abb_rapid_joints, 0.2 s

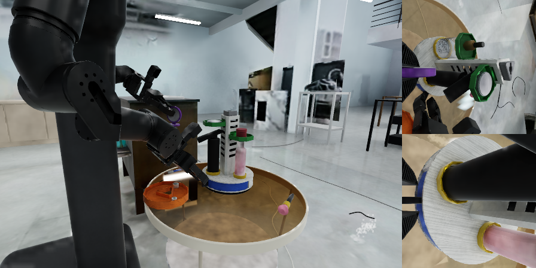R joints 12 -15 38 -98 -27 27 -33, 328 -59 51, 66 11 -74, 16 -99 0, 31. L joints 48 54 7 -140 27 21 -15, 289 152 282, 53 -66 -54, -78 -63 0, 10. Camera -2 -698 377, 44 87 -21, 89 -45 1
T_ROB_R: MoveAbsJ [11.6,-15.3,37.9,-98.1,-27.4,27.3,-32.7], vmax, fine, tool0;
T_ROB_R: g_MoveTo 30.7;
T_ROB_L: MoveAbsJ [48.2,54.2,7.0,-140.4,27.2,20.5,-15.2], vmax, fine, tool0;
T_ROB_L: g_MoveTo 10.2;

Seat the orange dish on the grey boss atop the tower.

T_ROB_R: MoveAbsJ [15.2,-20.2,38.8,-106.5,-29.5,29.3,-35.3], vmax, fine, tool0;
T_ROB_R: g_MoveTo 30.4;
T_ROB_L: g_MoveTo 0.0;
